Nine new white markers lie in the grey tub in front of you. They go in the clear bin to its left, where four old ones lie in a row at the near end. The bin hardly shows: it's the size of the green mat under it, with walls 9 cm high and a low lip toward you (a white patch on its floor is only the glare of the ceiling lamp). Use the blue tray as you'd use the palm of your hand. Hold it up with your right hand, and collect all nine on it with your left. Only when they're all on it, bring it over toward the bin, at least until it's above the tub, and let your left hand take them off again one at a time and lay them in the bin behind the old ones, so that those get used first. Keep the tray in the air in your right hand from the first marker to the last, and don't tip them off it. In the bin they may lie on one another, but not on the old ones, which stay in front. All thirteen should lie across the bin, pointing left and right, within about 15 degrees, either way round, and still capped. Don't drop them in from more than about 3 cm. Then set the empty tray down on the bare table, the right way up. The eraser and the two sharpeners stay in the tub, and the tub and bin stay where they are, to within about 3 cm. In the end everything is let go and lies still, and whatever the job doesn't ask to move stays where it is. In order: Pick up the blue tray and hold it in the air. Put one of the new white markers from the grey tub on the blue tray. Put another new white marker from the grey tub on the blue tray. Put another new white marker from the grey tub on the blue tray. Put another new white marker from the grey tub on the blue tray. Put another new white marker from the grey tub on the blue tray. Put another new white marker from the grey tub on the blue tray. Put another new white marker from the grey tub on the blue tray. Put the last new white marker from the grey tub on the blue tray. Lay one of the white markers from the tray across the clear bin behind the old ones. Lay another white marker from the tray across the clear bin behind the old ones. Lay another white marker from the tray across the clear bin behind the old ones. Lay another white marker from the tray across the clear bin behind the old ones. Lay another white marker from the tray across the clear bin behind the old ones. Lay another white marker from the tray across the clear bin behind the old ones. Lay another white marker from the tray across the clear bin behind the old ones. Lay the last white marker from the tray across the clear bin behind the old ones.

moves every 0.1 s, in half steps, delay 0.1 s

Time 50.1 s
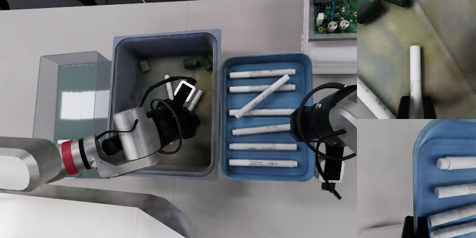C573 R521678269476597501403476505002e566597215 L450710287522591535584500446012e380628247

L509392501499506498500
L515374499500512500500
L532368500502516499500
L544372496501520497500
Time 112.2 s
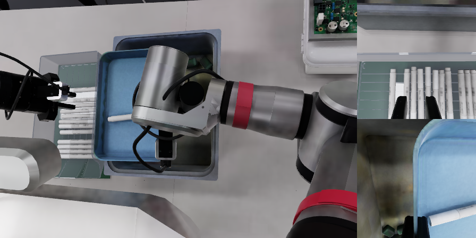C573 R446678282476597501403476505002e522616260 L377687296547588500501500400021e335587252

L595414457499496498506
L599416462502496499506
L603424460502498499506
L606430459499500498500
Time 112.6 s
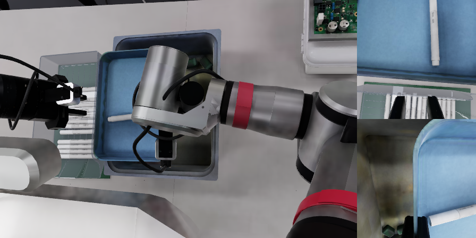C573 R446678282476597501403476505002e522616260 L395672289547588502506500400025e332573253

L590466465
L573498474
L541506484
L513500491
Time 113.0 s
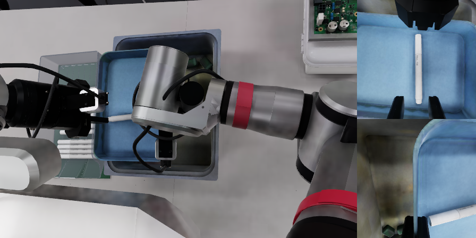C573 R446678282476597501403476505002e522616260 L414664282547588503506500400028e334576256

hold
hold
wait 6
L515524501
L533548502
